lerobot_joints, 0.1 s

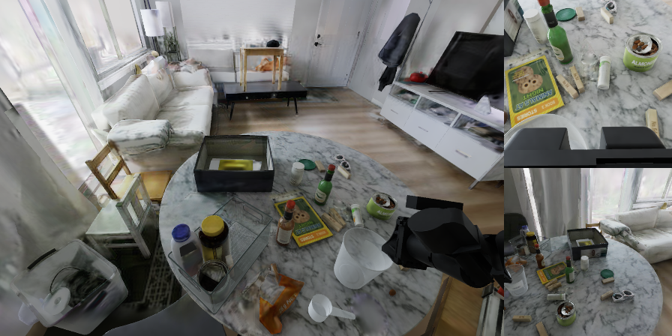R joints 13 78 57 -33 38 48, 334 -5 131, 59 -50 -64, -70 -70 -10, 4. Camera 358 433 589, 58 -53 -62, -65 -76 3
{"j1.pos": 12.8, "j2.pos": 77.8, "j3.pos": 56.9, "j4.pos": -33.0, "j5.pos": 37.9, "j6.pos": 47.6, "grip.pos": 5}

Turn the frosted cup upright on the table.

{"j1.pos": 12.7, "j2.pos": 78.6, "j3.pos": 56.7, "j4.pos": -32.4, "j5.pos": 37.5, "j6.pos": 47.9, "grip.pos": 0}
